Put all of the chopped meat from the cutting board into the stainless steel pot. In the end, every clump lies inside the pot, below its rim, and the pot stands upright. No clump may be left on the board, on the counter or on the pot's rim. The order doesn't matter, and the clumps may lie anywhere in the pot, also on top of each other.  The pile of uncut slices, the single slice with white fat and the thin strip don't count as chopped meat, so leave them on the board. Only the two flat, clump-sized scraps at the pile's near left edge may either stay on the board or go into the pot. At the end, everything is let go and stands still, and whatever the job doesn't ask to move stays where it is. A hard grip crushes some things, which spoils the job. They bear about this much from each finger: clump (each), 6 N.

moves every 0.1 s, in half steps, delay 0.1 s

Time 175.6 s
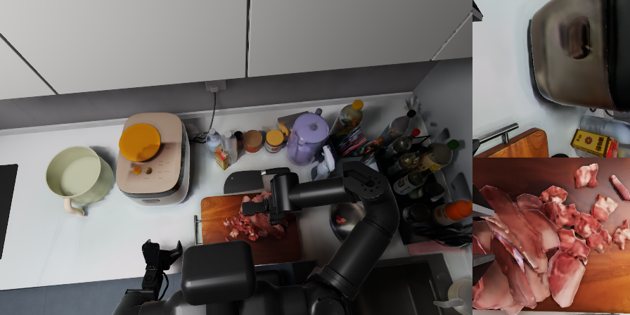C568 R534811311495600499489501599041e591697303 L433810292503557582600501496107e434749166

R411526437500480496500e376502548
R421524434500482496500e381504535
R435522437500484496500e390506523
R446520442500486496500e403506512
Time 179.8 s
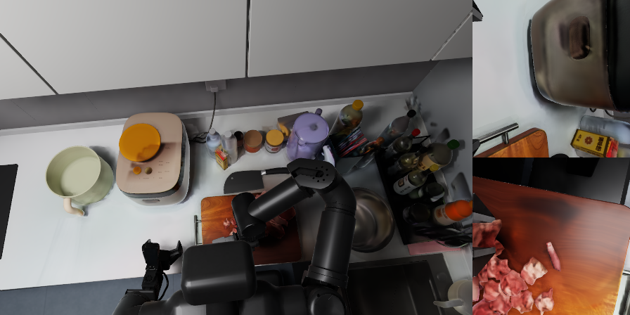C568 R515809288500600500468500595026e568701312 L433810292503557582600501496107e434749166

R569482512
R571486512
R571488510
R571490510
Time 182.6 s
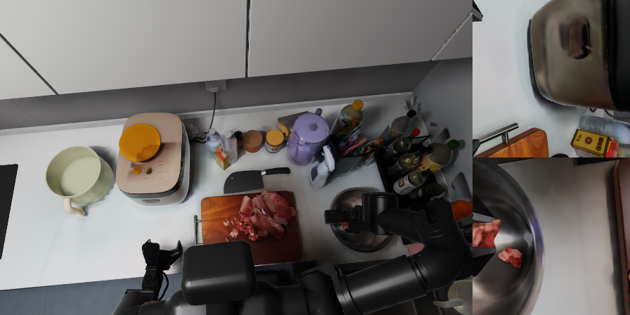C568 R611810305500600500499500600026e619678267 L433810292503557582600501496107e434749166

R516568499500510500500
R508572497498506500500
R508572497e515576493
R502554494e508554497
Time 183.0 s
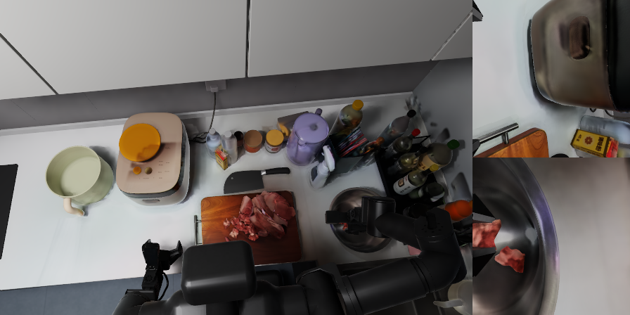C568 R615823306501600500504500600026e623691266 L433810292503557582600501496107e434749166

R501536492
R500516494500502502516
R502506496500502502516
R502502498500500500511
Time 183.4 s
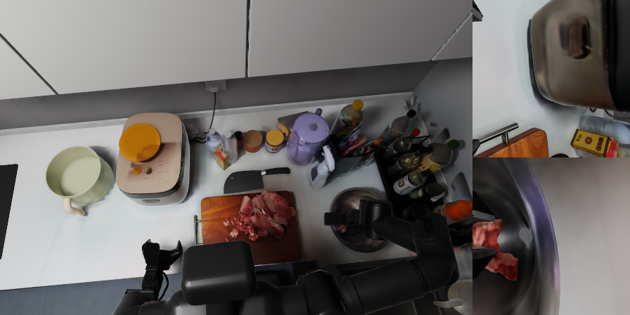C568 R615829305500600500504500600034e624698265 L433810292503557582600501496107e434749166

hold
hold
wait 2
R498482500
R498462500
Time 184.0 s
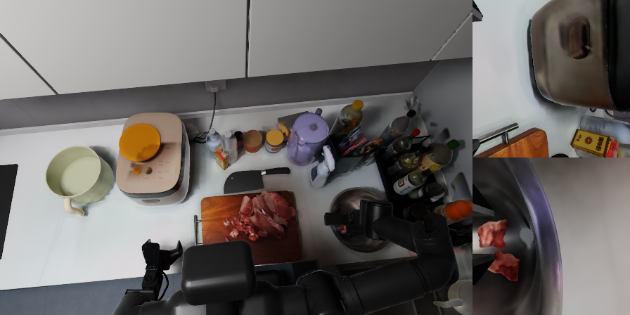C568 R615829304500600500505500600040e624697265 L433810292503557582600501496107e434749166

R500426506
R500404506
R489396507
R474402504
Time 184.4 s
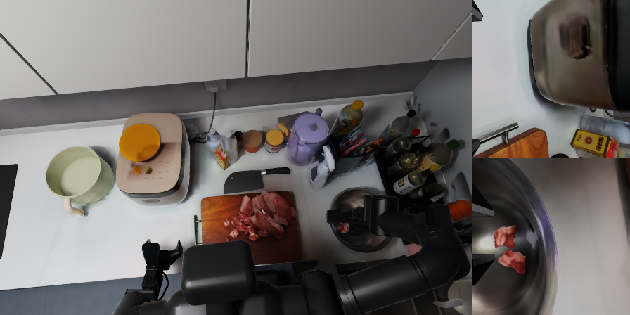C568 R614815304499600499505501600040e620683268 L433810292503557582600501496107e434749166

R480442502e471438506
R498480504e485476507
R504498496
hold
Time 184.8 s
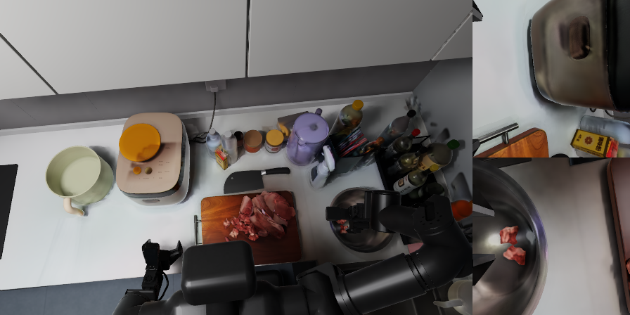C568 R610805305500600500504500600040e616671269 L433810292503557582600501496107e434749166

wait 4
R472502498500494500500
R442502497500488500500
R424502496500480502500
R426500498500474500500
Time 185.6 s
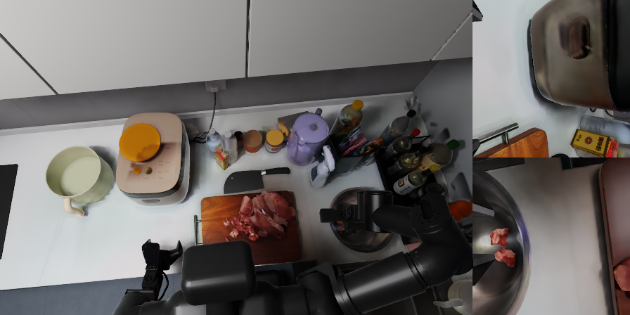C568 R604805304500600500499500600040e615671270 L433810292503557582600501496107e434749166

R428502496500468500500
R426502496500466500500
R426502494500466500500e468496544
R426502496500462502500e464496547
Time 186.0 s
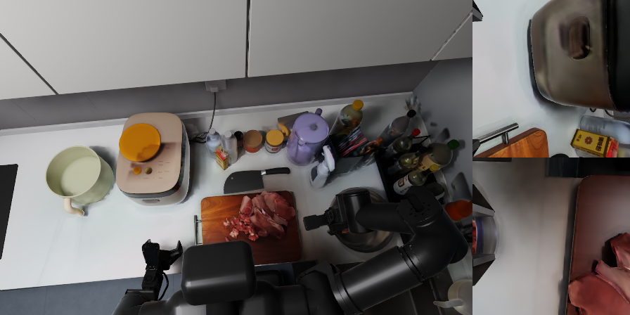C568 R589805303500600500477500597040e611672276 L433810292503557582600501496107e434749166

R428502494498460500500
R426502492498462500500
R426502492498462500500
R428504494498460500500
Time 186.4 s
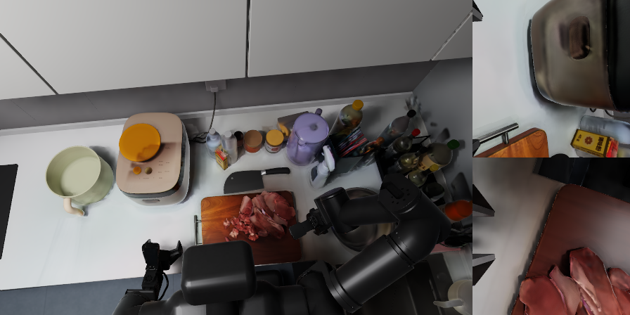C568 R575806303500600500451500587040e604671285 L433810292503557582600501496107e434749166

R428504494500460500500
R428502492500462500500
R426502492498464500500
R426502494498466500500e436502543
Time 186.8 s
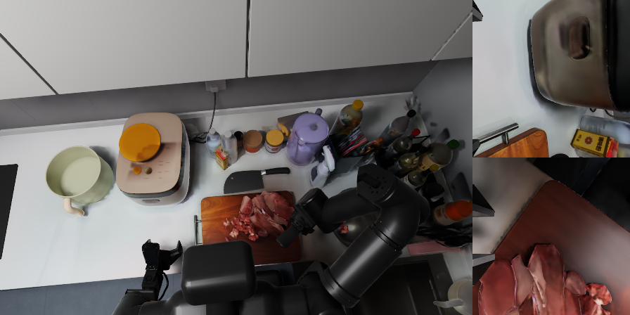C568 R560806302500600500429500571040e594672294 L433810292503557582600501496107e434749166

R426502496500470500500e435504541
R426502494500470500500
R426504494500476500500
R428502494500484500500
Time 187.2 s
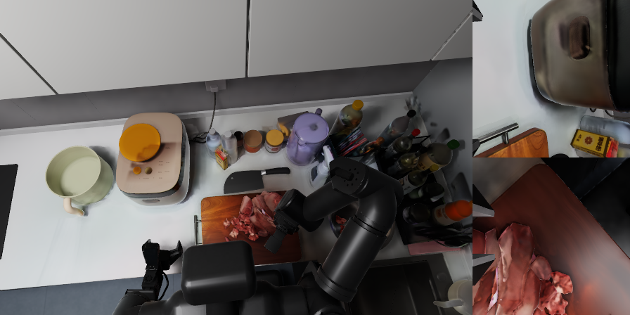C568 R546806301500600500416500554040e582673302 L433810292503557582600501496107e434749166

R426502496500492502500
R426502498
R426504496
R426504496
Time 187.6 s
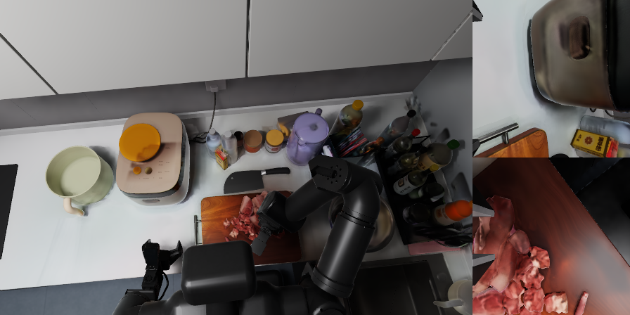C568 R531807300500600500414500550040e573677307 L433810292503557582600501496107e434749166

R426510496
R426516498
R428524496
R432528495
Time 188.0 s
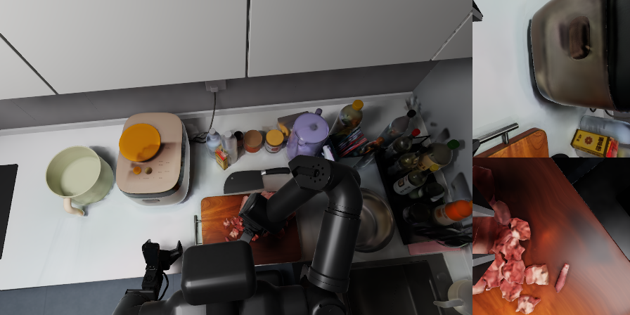C568 R517809300500600500413500550040e564684311 L433810292503557582600501496107e434749166

R440532493
R452532496e479560510
R462528497e493558508
R478516494
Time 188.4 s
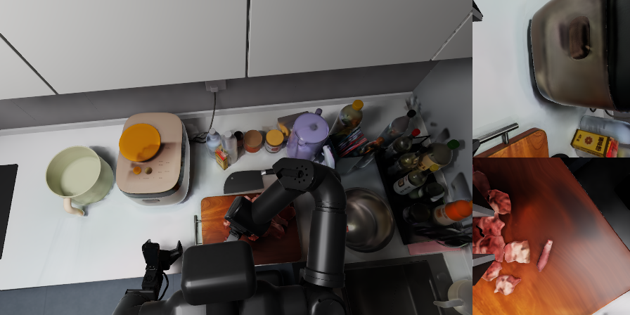C568 R506815299500600500413500549040e556693313 L433810292503557582600501496107e434749166

R484514497
R484516501
R482516501e504538502
R486512501e512538501
